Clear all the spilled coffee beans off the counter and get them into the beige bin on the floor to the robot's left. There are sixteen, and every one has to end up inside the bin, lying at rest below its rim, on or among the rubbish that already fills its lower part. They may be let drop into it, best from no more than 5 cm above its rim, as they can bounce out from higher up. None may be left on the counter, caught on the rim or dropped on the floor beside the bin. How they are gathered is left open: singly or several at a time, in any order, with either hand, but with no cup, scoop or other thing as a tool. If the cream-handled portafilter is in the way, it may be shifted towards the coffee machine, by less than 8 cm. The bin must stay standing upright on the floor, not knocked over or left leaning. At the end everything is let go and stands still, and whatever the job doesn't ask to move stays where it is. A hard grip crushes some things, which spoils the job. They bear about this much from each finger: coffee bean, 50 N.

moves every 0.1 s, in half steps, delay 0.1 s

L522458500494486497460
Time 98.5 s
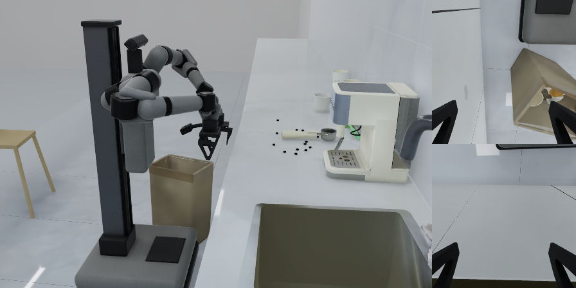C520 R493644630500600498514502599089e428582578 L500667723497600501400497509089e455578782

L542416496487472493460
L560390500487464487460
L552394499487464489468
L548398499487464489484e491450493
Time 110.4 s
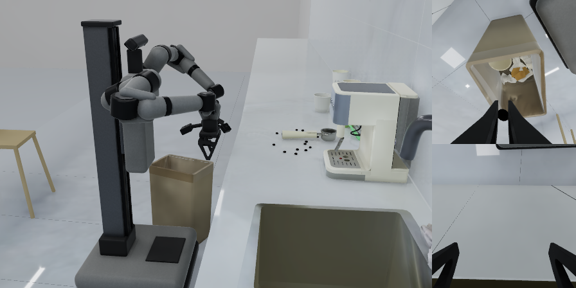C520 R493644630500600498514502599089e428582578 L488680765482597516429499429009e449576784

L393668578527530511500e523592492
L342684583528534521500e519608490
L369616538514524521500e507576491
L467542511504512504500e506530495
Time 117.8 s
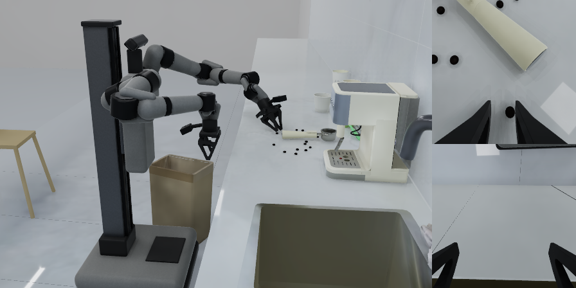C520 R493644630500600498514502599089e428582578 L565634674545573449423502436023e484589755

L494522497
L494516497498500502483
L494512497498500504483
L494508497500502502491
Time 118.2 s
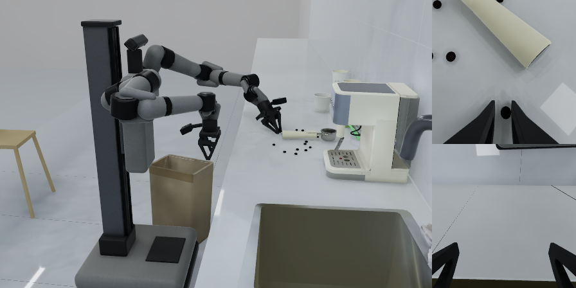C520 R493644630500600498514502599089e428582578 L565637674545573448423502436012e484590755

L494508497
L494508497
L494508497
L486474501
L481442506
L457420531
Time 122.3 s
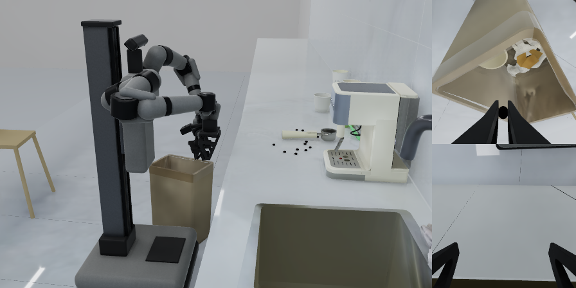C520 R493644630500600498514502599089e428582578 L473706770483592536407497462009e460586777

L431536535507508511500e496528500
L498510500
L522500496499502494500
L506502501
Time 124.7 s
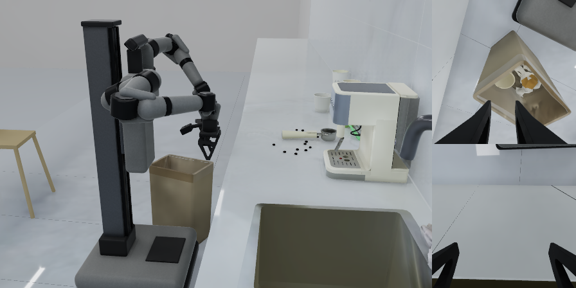C520 R493644630500600498514502599089e428582578 L489669745496600505405498469023e444560778

L550420422473498491500
L548420421473498493500
L546422421473500493500
L546422421473500493500
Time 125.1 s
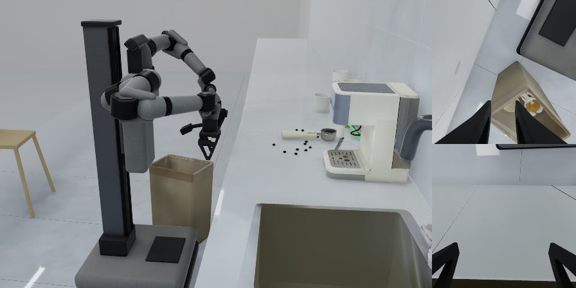C520 R493644630500600498514502599089e428582578 L501653730504599487405500468023e442556777

L548424423473500493500
L550422422473500493500
L550424424473500493500
L550424422473502493500
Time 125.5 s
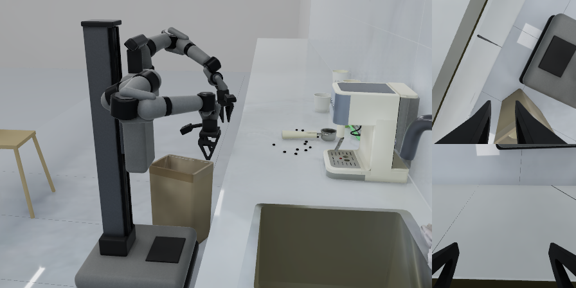C520 R493644630500600498514502599089e428582578 L512637715511594469405501468023e444554776

L550422422475500493500
L527456453486500497500
L504490481
L494506501
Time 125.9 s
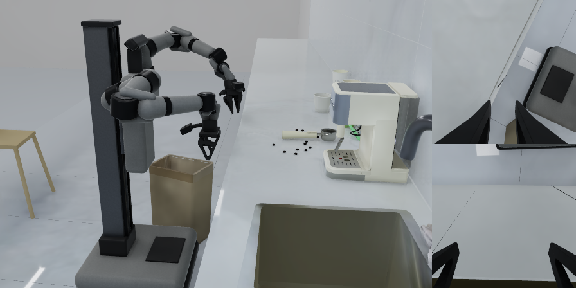C520 R493644630500600498514502599089e428582578 L520624703516589456405502469023e449553774

L496504502
L496504502
L496504502
L496504502
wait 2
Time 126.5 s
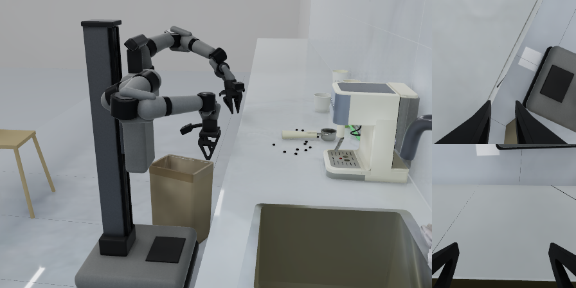C520 R493644630500600498514502599089e428582578 L520624703516589457405502469023e449553773

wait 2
L512498497500500498500e508502497
L547494489499496492500e531510491
L598490478500490484500e564524479
L637486460498486478500e593540466
L655490446494482477500e608558455
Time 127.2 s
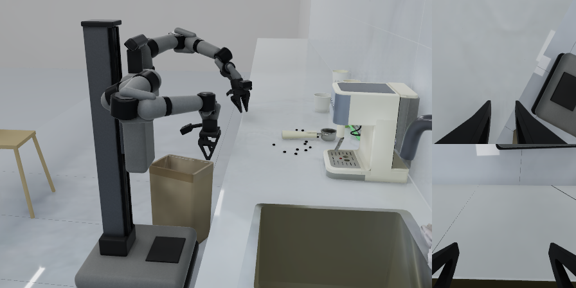C520 R493644630500600498514502599089e428582578 L533622701525587457407508463023e456556771

L662496437490476477500e611576444
L658504433484468484500e608592434
L640522437479464492500e597602428
L620544451476460501500e579604425
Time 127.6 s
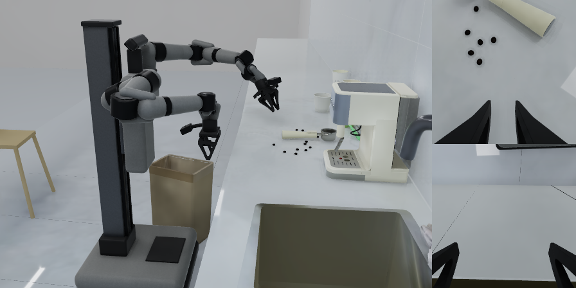C520 R493644630500600498514502599089e428582578 L566618691547577457419518444023e476570760

L591566466477462508500e559598429
L564576477479466514500e542586437
L539570484485472514500e527568449
L517550488491482511500e515542466
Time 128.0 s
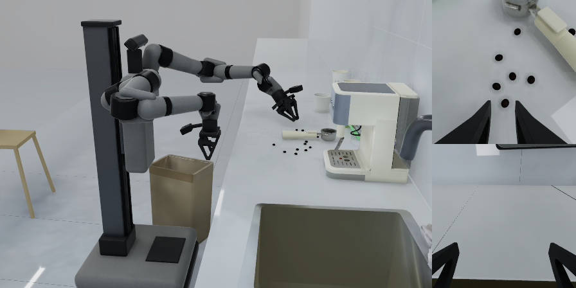C520 R493644630500600498514502599089e428582578 L584628686555573459436505423023e487586748

L505522491496494504500e506518485
L502504498
hold
L502496502
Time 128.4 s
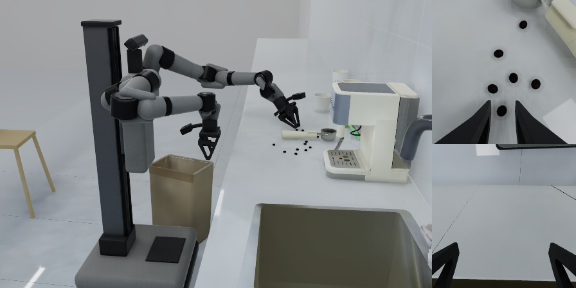C520 R493644630500600498514502599089e428582578 L585634684554573459440500420023e489591745

L502496502
L502496500
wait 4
L500508498
L498516498
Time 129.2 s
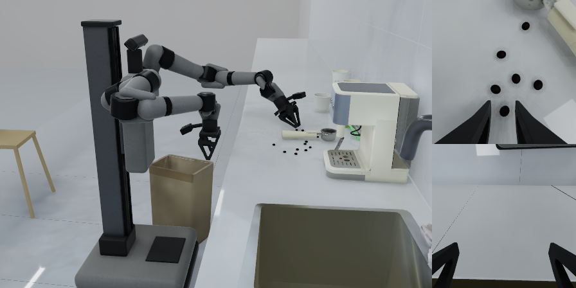C520 R493644630500600498514502599089e428582578 L586633685555573460440501420023e489591745

L498520496
L498524496
L500518496
L499518494
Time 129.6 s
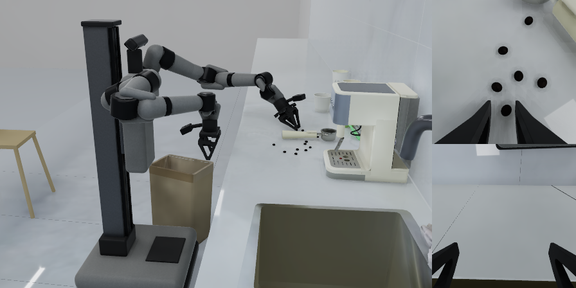C520 R493644630500600498514502599089e428582578 L586636685555573460441501420023e489592745

L497514494500500500483
L497508494500500500483
L498506496500500502491
L498508496
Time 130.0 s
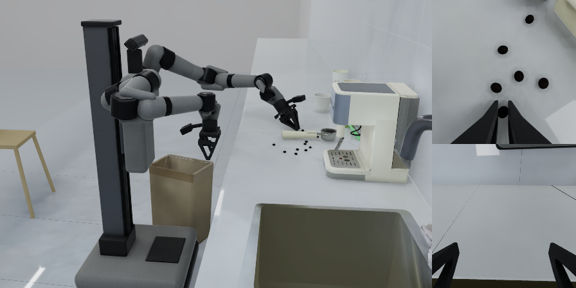C520 R493644630500600498514502599089e428582578 L586637685556573461441502419009e489593745

L497506494
L498506500
L490474505
L485442508
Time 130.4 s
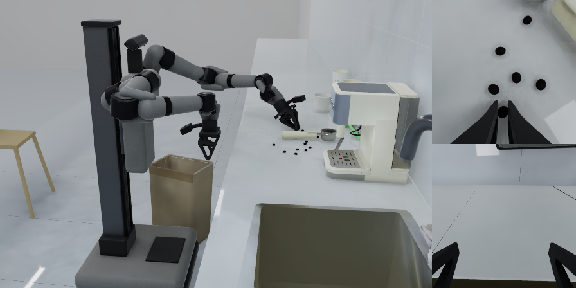C520 R493644630500600498514502599089e428582578 L586637684555573460441501420009e488593745

L454418523
L433402533
L457436533
L491482525
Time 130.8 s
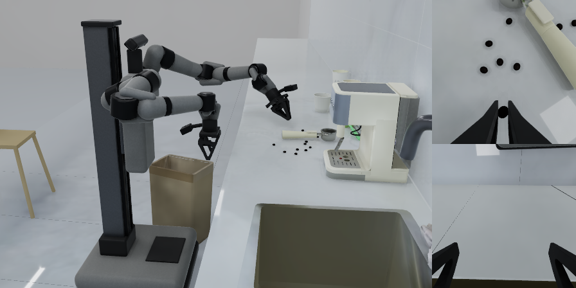C520 R493644630500600498514502599089e428582578 L576624687554574459440500420009e486590753

L503498506
L500500502
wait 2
L490498503504504500500e497494506
L465498510512514501500e488474519
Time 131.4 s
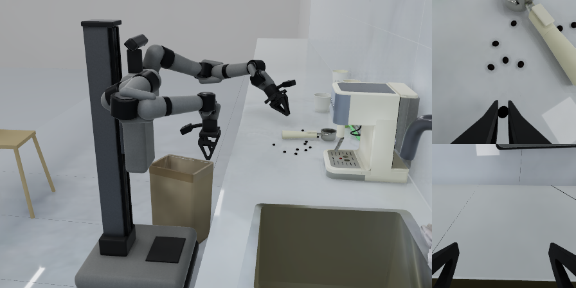C520 R493644630500600498514502599089e428582578 L575622689555574460440501420009e484588756

L428498522527524505500e473448535
L394498545539530510500e457422547
L365496570546532515500e440402557
L338512601547528525500e418398561
